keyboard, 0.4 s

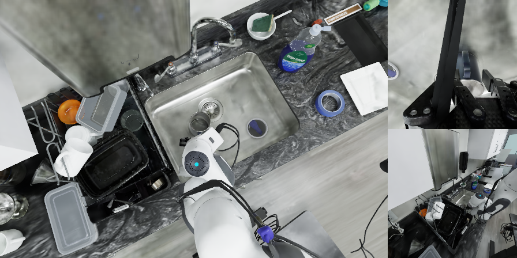R 16 998 187, 4 93 37, -99 0 10, 43. Camera 975, 0 97 23, 100 0 0

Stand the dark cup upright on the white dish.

> f30 w11 q1
